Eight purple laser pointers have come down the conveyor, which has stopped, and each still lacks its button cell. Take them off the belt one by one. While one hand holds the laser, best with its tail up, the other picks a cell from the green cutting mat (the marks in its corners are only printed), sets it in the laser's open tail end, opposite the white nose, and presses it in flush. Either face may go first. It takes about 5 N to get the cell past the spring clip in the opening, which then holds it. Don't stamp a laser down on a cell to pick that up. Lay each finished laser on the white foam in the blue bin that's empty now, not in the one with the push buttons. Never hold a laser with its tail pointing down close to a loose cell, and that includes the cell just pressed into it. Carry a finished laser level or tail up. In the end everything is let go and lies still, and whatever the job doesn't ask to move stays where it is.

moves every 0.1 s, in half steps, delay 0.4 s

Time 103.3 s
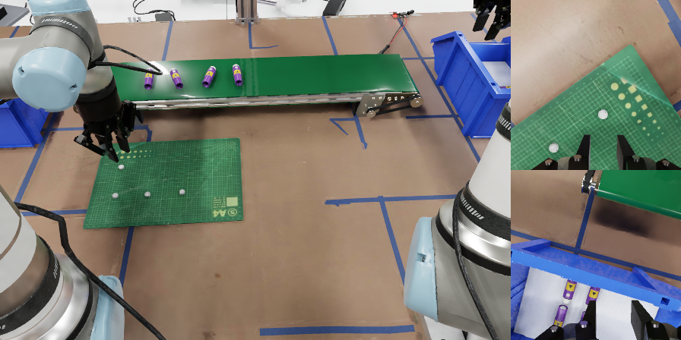C550 R618616440500600500464500593033 L429646381500600500554500584026

R255522510500428500500
R253520512500428500500
R253520512500426500500
R253520512500426500500
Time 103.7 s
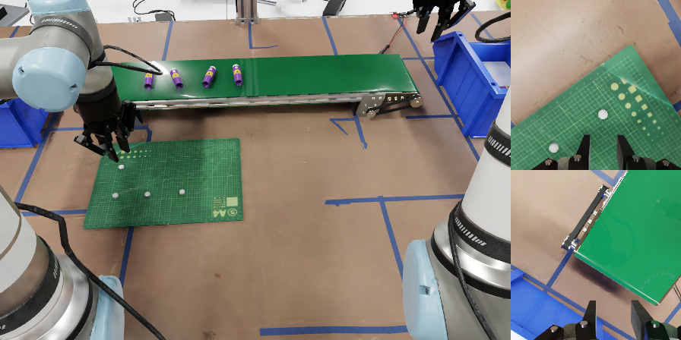C550 R589617441500600500438500578033 L429646381500600500554500584026

R255520510500426500500
R255522510500428500500
R253522509500428500500
R253522509500428500500
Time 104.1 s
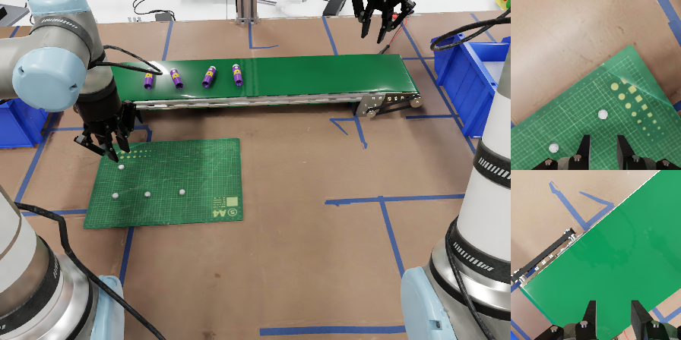C550 R559620443500600500417500556033 L429646381500600500554500584026

R257522510500428500500
R265520510500430500500
R290518508500438500500
R316518506500446500500
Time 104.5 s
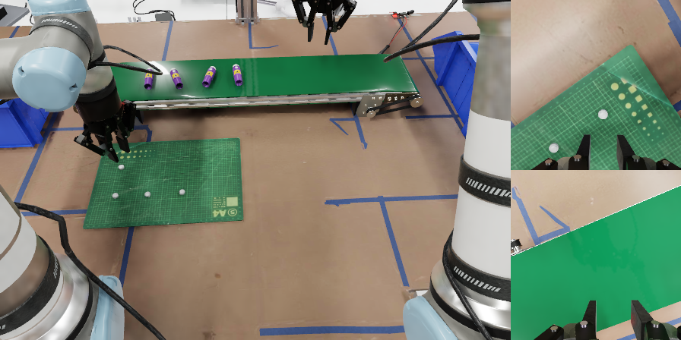C550 R530622445500600500404500529033 L429646381500600500554500584026

R358514504500458500500
R394512502501468498500
R431510501501480498500
R460506499500488500500
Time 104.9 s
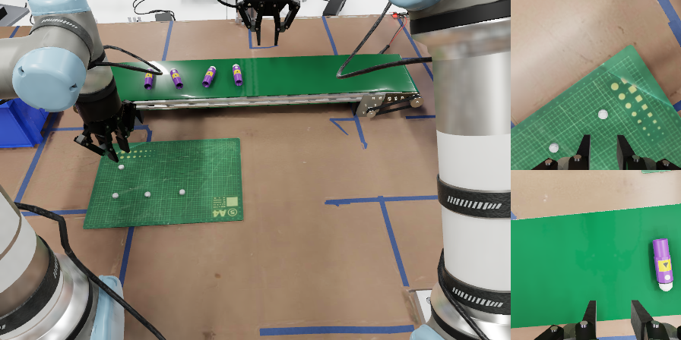C550 R502624446500600500400500500033 L429646381500600500554500584026

R478506500498494499500
R488504499
R494504498
R497504498
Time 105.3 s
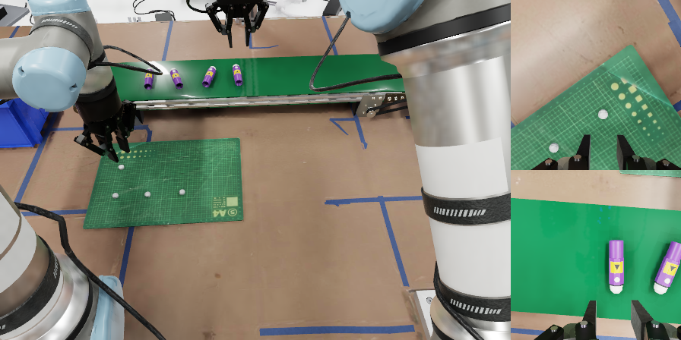C550 R488625447500600500401500486033 L429646381500600500554500584026

R498504499
hold
hold
hold
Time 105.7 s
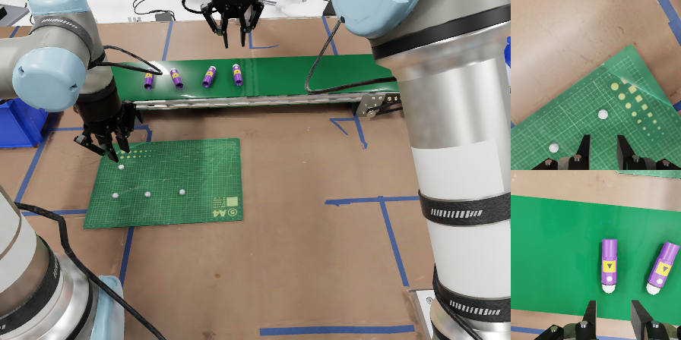C550 R486625447500600500401500484033 L429646381500600500554500584026

hold
hold
R502510494 L496510502
R503520485 L494520505
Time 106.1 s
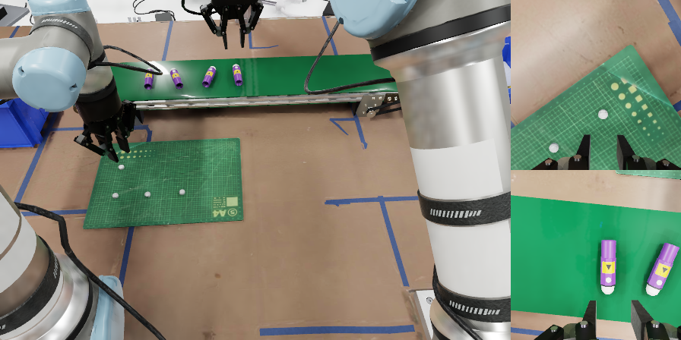C550 R486626447500600500401500484033 L429646381500600500554500584026

R506544470 L489538509
R510562458502504501500 L485556511
R508568460 L486558510
R508570464 L488554506
R505562475 L492546504
R501552484 L494538501
R501536491 L497526501
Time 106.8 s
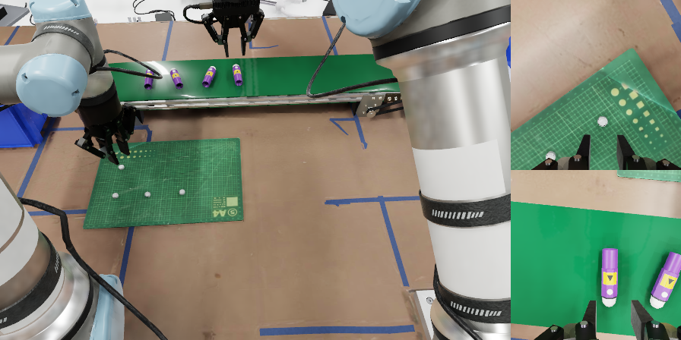C550 R486630444500600499401500484033 L427650382500600500554500584026

R499522494 L497516501
R499514497 L500510500
R499508497 L500506500
R499504497
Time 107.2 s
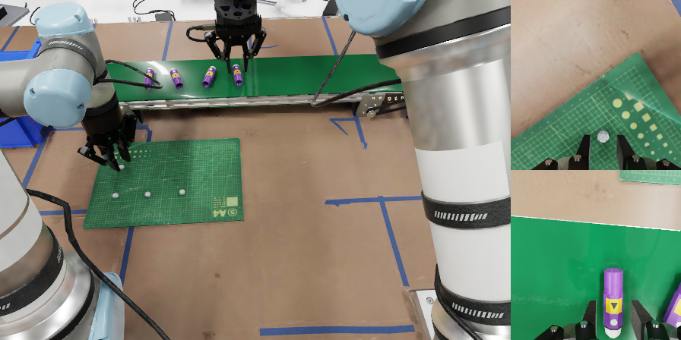C550 R487638440500600500401500485033 L426656383500600500554500584026

hold
hold
hold
hold
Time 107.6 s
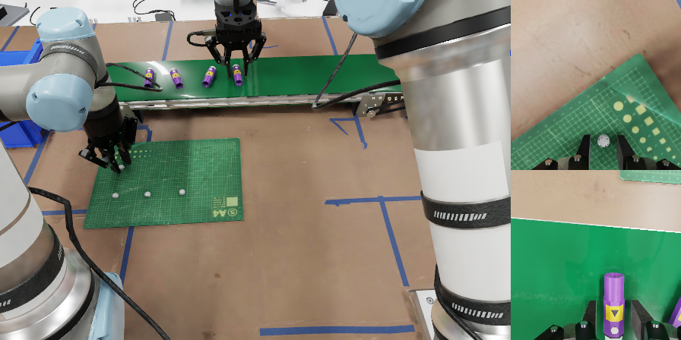C550 R487640440500600500401500486033 L426657383500600500554500584026

hold
R501498503500500500468 L500498500500500500474
R501498503500500500468 L500498500500500500474
R501498503500500500468 L500498500500500500474
hold
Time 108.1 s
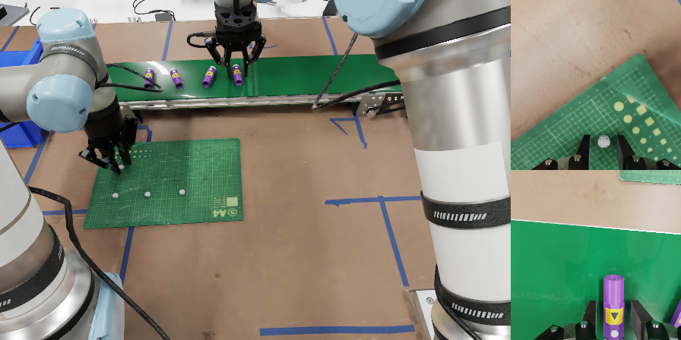C550 R487641440500600500401500486033 L426658383500600500554500584026

R500498500500500500482 L500498500500500500484
R500500500500500500483 L500498500502500501490
R500486500500500500483 L499488502502500501490
R500472500500500500483 L499478502502500501490
